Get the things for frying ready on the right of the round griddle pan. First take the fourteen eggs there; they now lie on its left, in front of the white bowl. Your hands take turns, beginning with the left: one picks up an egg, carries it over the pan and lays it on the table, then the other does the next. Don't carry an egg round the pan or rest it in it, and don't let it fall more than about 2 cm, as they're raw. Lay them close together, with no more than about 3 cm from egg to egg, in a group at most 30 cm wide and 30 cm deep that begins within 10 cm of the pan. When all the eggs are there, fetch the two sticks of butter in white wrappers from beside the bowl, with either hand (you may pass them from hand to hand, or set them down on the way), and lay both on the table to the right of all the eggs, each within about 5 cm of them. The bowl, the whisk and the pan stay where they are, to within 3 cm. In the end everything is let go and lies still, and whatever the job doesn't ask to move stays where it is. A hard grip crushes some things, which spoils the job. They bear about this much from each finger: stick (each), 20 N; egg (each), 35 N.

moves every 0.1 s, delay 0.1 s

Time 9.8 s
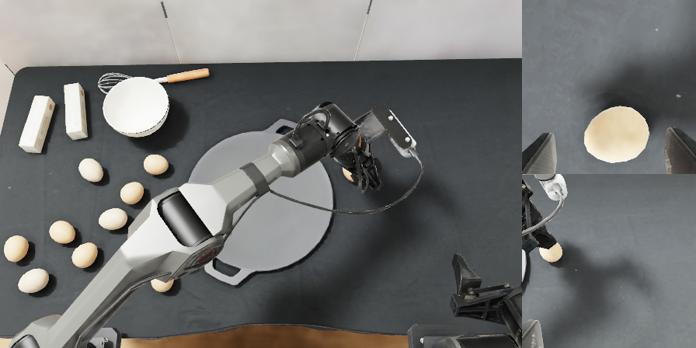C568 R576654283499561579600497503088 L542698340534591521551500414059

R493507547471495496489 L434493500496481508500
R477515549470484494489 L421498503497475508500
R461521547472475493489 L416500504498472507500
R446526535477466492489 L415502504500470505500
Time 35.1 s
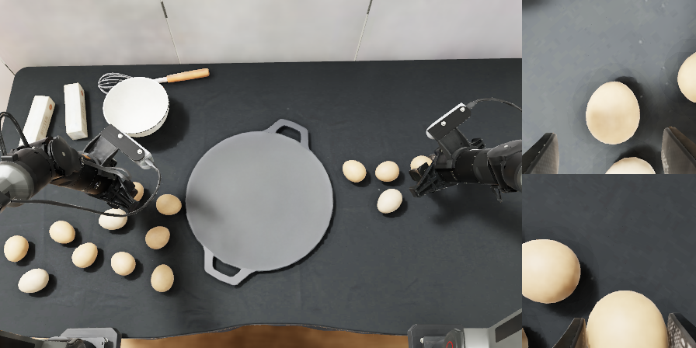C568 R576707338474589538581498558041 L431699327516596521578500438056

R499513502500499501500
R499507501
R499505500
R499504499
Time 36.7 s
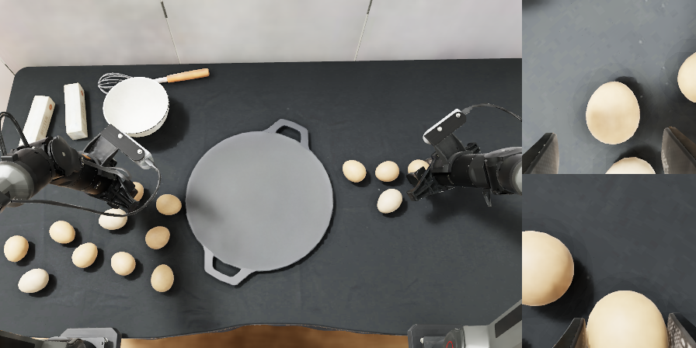C568 R575711338473589538581499559041 L431699327516596521578500438056

R500493502501500500514 L502507500
R500487503501500500510 L503514500
R501473503503500500500 L504523500
R501462503504499499500 L504529502
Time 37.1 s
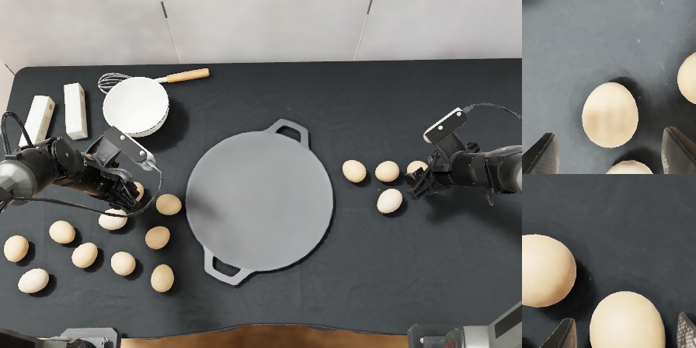C568 R575709338473588538581500559052 L431702326516597520578500438056

R502458507509499497500 L503529502
R503460511512500496500 L502526501
R506472531514499496500 L501519501
R508483548513499496500 L500513500
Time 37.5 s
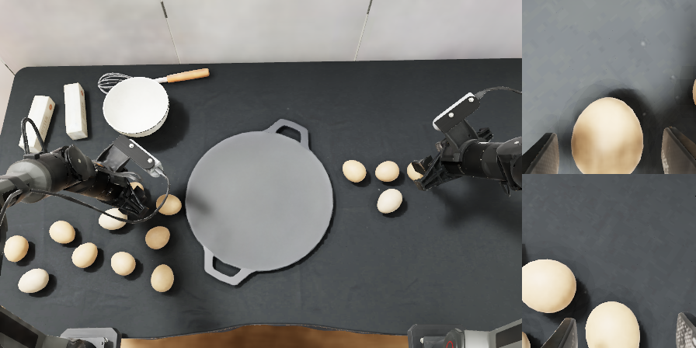C568 R576697341474585546580493559051 L432711327516597519578499438056

R510493557512499496500 L500507499
R511501558510500496500 L500504499
R508503543507499497509 L499501499500499500494
R505502531505499497509 L499500501500499500494
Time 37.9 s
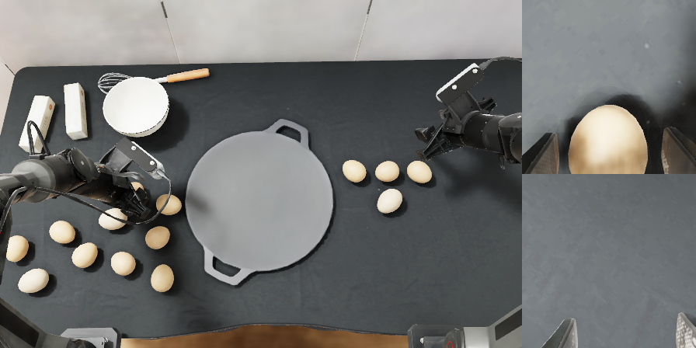C568 R579696358475580555580485558053 L432713327517597520578499438055

R502500517503499498500 L499500501500499500489
R501499509 L500500500500499500489
R500499505 L500499500500500500489
R499499504 L499499500501500500489
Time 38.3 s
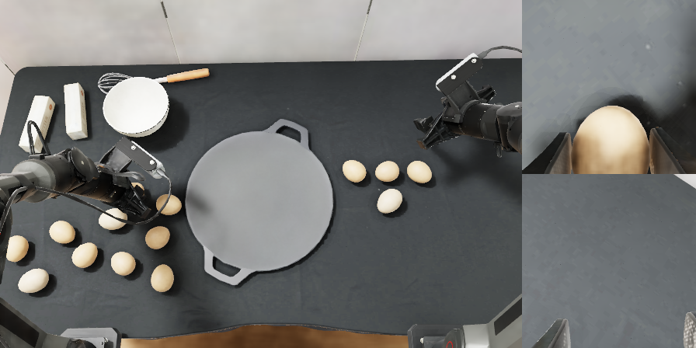C568 R580696363476579557579482558059 L432713327517597520579499438041

R500498503 L500491501501500500489
R500498503 L500483502501501500494
R500498503 L506468501502501500494
R500499502 L512457501504502499494
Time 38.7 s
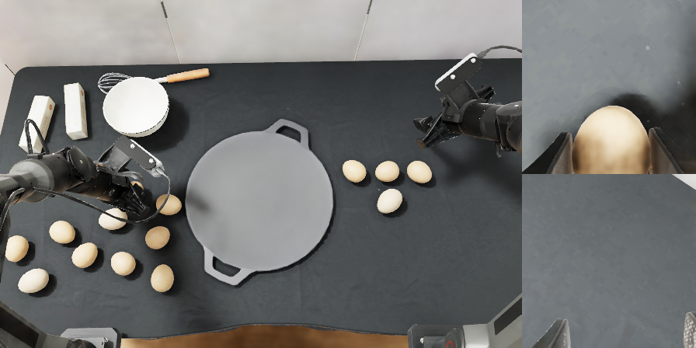C568 R580696363476579557579482559059 L433710328516597520578500438041

L535458498504507498505
L556464496503512497500
L575475495499515498500
L584483494496516499500
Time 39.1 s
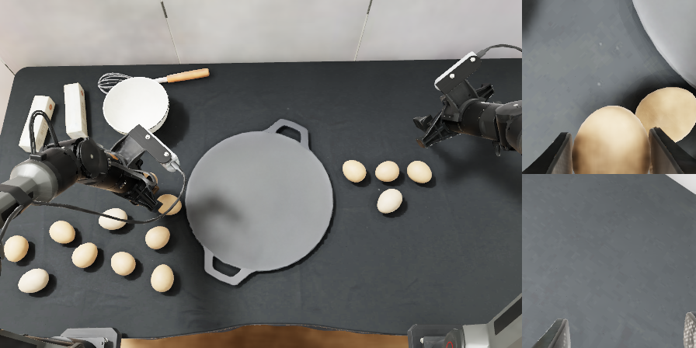C568 R580696364476578557579481558059 L445698327520596521572500430041

L587490494494513500500
L587495493493511502500
L587497493494507503500
L587497493495504504500
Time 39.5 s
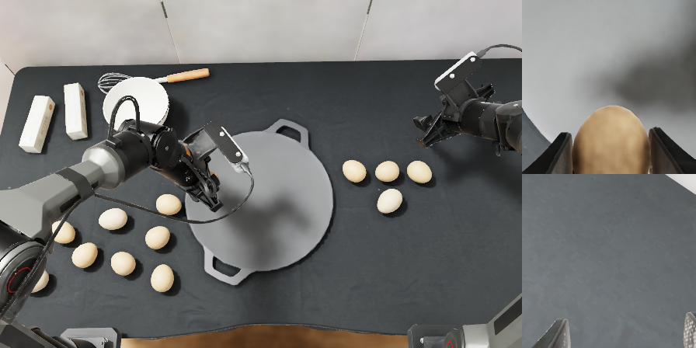C568 R580696364476578557579481558059 L475695326522597511559496419041

L587497493497501504500
L586497494499499503500
L586497494502497501500
L586498495504496500500
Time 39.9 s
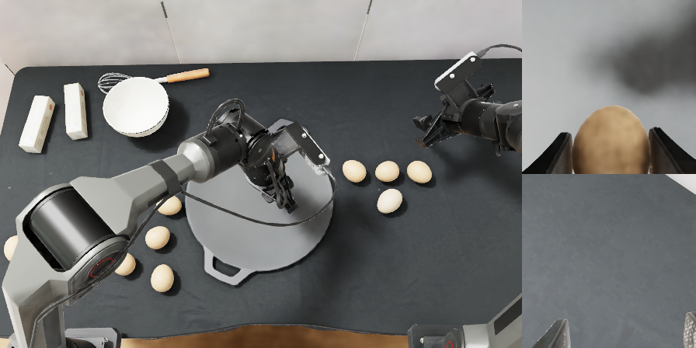C568 R580696364476578557579481558059 L506695325519598508556496417041

L584504495505496498500
L580509496505496496500
L562519497504497496500
L545525498503497498500
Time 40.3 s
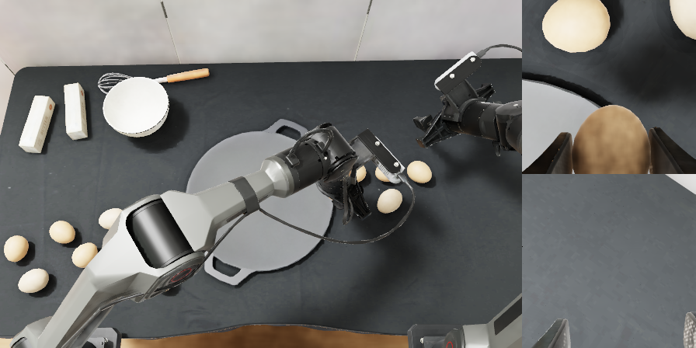C568 R580696364476578557579481558059 L535699323520597513559499419041

L524528500
L511528502
L504518503
L505507504502500497500
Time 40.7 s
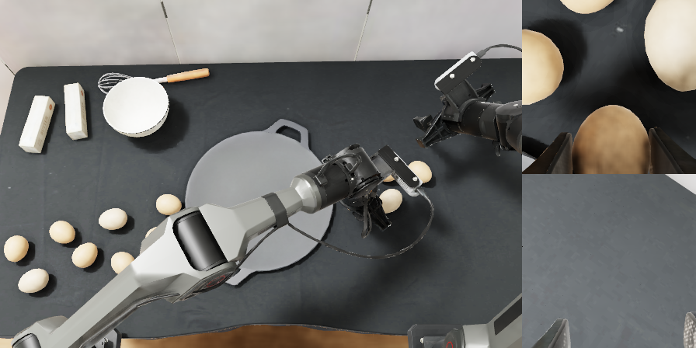C568 R580696364476578557579481558059 L542710322518597514560500420041

L505500504501500496500
L504497504501500497500
L503495503
L503495503
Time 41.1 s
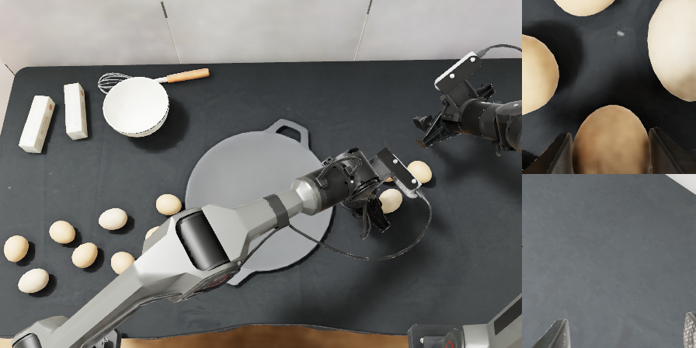C568 R580696364476578557579481558059 L543712322519597515560500420041

L503495503
L503495503
L502496503
L502496503
L502496502
L501497501
L501497501
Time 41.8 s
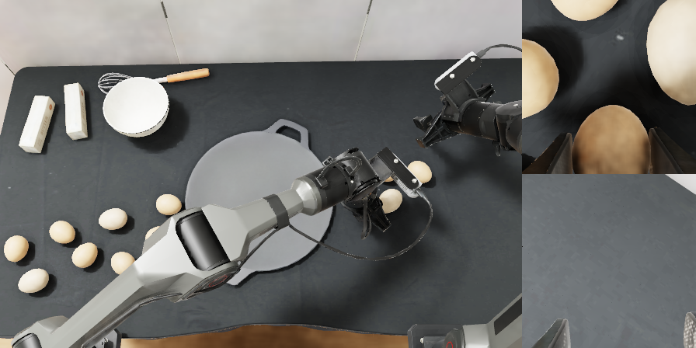C568 R580696364476578557579481558059 L543712323520597515560500420041

L501497501
L501497500
L500498500
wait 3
L499502499
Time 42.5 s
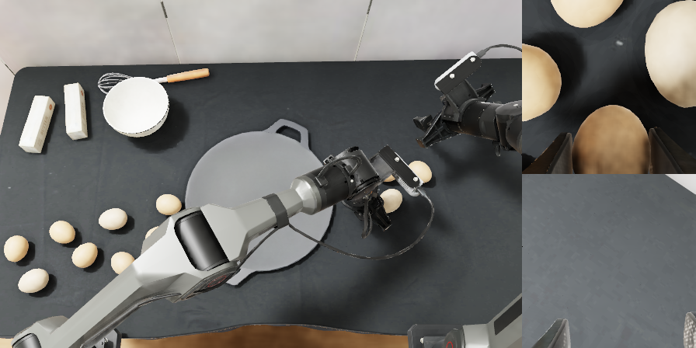C568 R580696364476578557579481558059 L544711323521596516560500420041

L499502499
hold
L499502500
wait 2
L501491500500500499514
L502480499501501499510
L501466499501500498500
L499457499501499498500
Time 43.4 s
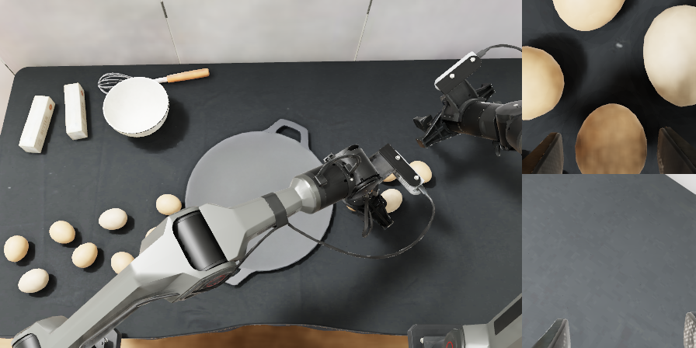C568 R580696364476578557579481558060 L544708323522596516560500420051

L484461497500496500500
L470469495498494503500
R493499498 L444482492496489507500
R487498496500498500500 L426491491495485510500
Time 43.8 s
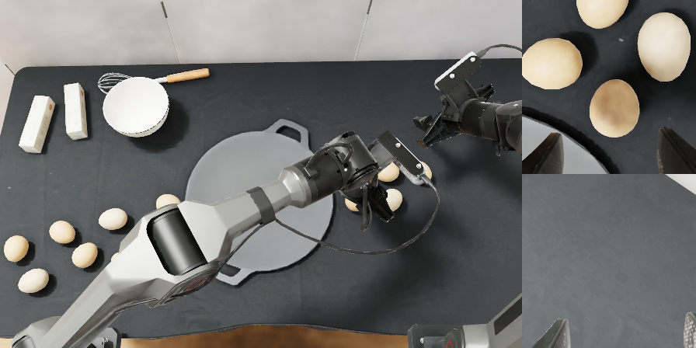C568 R580696364476578557579481558060 L539695322522596517563499422051

R470497490498495502500 L414498491495480511500
R456494486497492503500 L411501492496479510500
R437493479495488504500 L410503492498477508514
R424494474493485504500 L410504492499475507514
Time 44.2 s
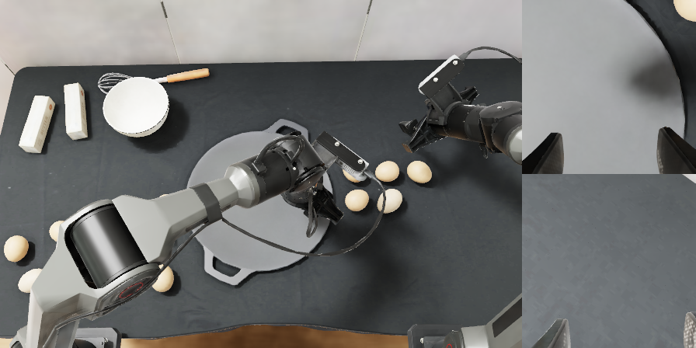C568 R570696361472579554576483563060 L511692317508599513577502437054

R416495470492484505500 L411504492500473506506
R415496469491484504500 L412504492501472505500
R415496468490484503500 L411504492502470503500
R416496469490485502500 L411504492503468502500
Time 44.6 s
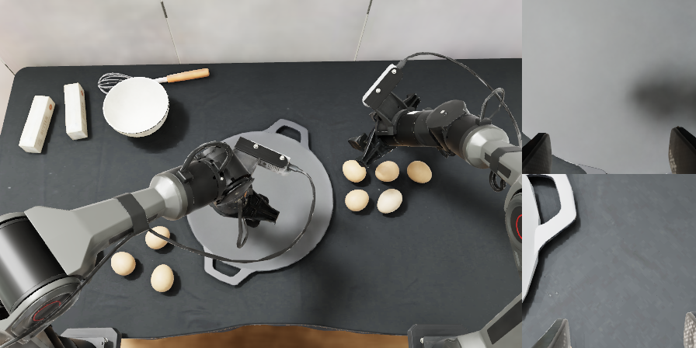C568 R542695352460582541563493577060 L481693313498599513593507463064

R417495471492486501500 L411504492504465501500
R417497472492487500500 L411504491505463500500
R417498472493488499500 L411504490506460499500
R417498472494488498500 L411504490507457499500
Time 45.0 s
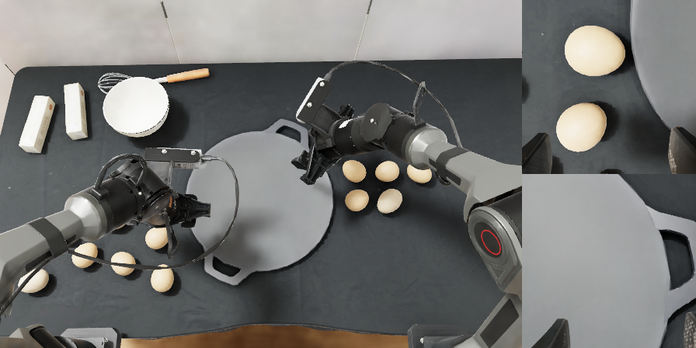C568 R514694341453585525548501588060 L451693309492598516600507504064

R418498472496490498500 L414504490508455499500
R419498473497492497500 L417504490508454499500
R419498473499494498500 L420504490507453499500
R419497474500495499500 L421504490506453500500
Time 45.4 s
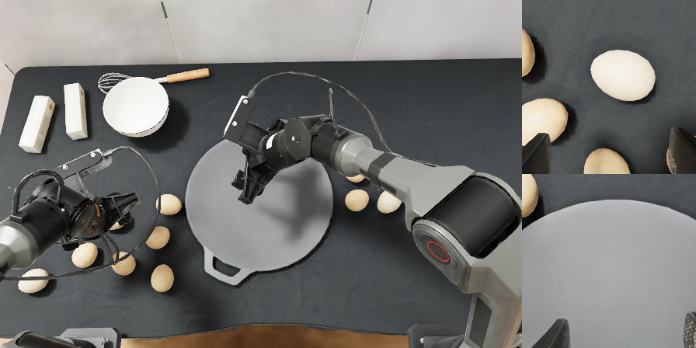C568 R485695331453587515537504593060 L423694306486597519584502555064

R418497474502496500500 L421505489505453501500
R418497475503497502500 L421507488504454501500
R419497475504498504500 L428510488501459501500
R420498476504498505500 L436512490499465500500
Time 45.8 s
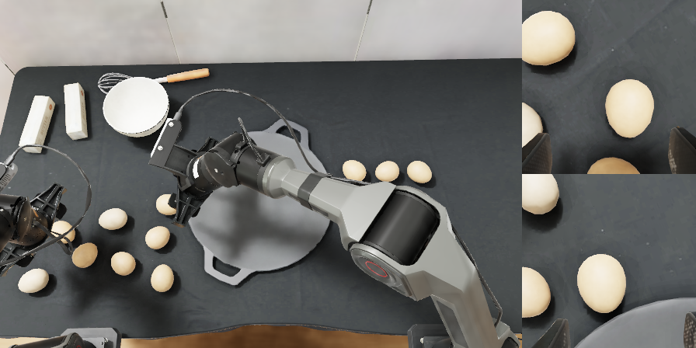C568 R457695322451586513530503595060 L397695303476596515542496591064

R430500479504499506500 L454511495498476500500
R440502482504500506500 L468512498497485499500
R459504489503500504500 L484509498496494499500
R474505495502501503500 L494507498497498500500
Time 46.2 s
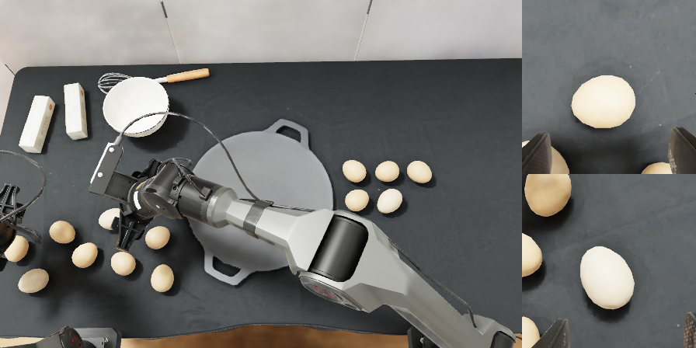C568 R433698313446582515528501596060 L383698301474596507515497599064

R488502501 L498504499
R496498504 L499504499
R498494504 L499504498
R498493504 L499504498
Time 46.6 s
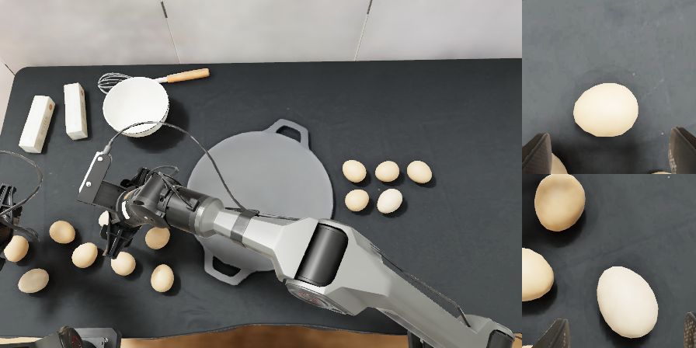C568 R429701312445582515528501596060 L382699301474596506514498599064

R498493504 L500503498
R498492504 L500503498
R499494503 L500503498
R500496502 L500502499
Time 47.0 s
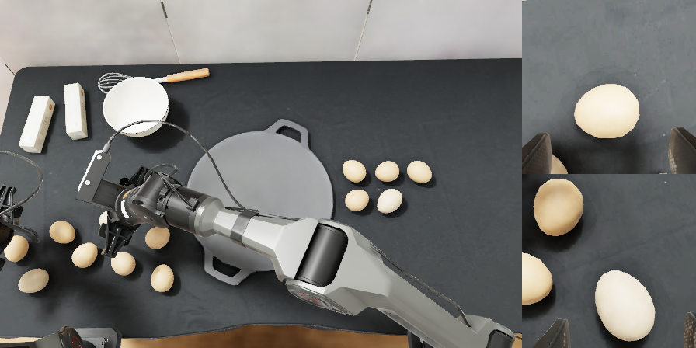C568 R429700312444582516528500596060 L382699301474596505514498599064

R500497501
R500497501
R500497501
R500498500
R500498500
hold
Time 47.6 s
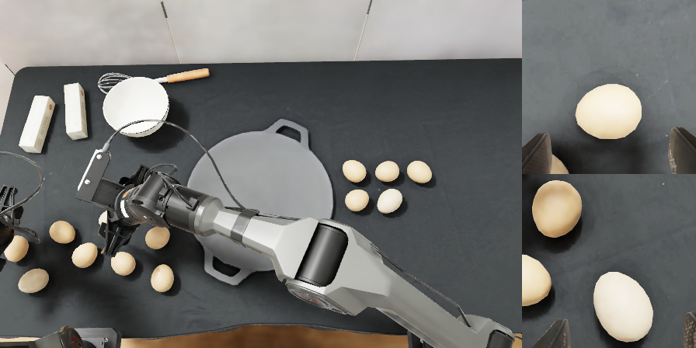C568 R429699313444581517528500596060 L382700300474596504514499599064

hold
hold
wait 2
R496507501
R492513502
